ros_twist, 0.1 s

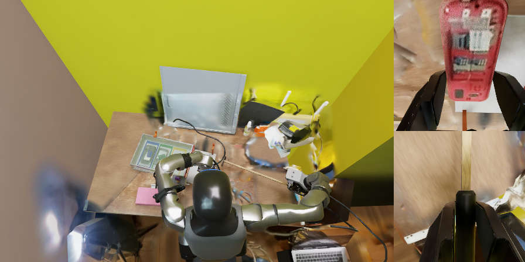R 158 -379 97, 13 26 -96, 88 -47 -1, 18. L 251 8 57, 5 -2 -100, 27 96 0, 47. Camera -143 41 1156, 50 1 -87, -3 -100 -2

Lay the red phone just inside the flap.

right_twist: {linear: {x: 0.000, y: 0.000, z: 0.000}, angular: {x: 0.00, y: 0.00, z: 0.00}}
right_gripper: {position: 0.000}
left_twist: {linear: {x: 0.037, y: 0.007, z: -0.009}, angular: {x: 0.00, y: 0.01, z: -0.05}}
left_gripper: {position: 0.003}
